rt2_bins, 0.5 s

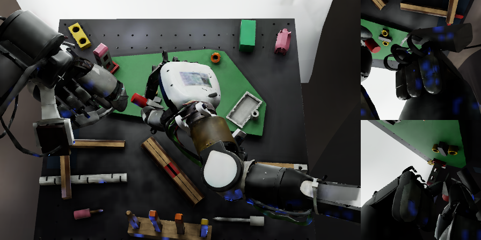R 496 43 92, 19 91 -36, -98 16 -12, 10, tips 41 88 63, 42 52 68, 23 74 2, 36 73 -13, 47 71 -29. L 479 97 137, 8 -78 -62, 30 62 -73, 30, tips 35 -99 76, 32 -42 79, 25 -73 17, 41 -70 5, 56 -67 -8. Camera 153 -24 854, 38 1 -93, -4 -100 -3

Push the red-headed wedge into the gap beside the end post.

0 119 126 131 151 119 128 255 128 128 128 128 128 128 128 128 128 128 128 128 128 128 128 127 118 126 128 131 133 160 128 128 128 128 128 128 128 128 128 128 128 128 128 128 128
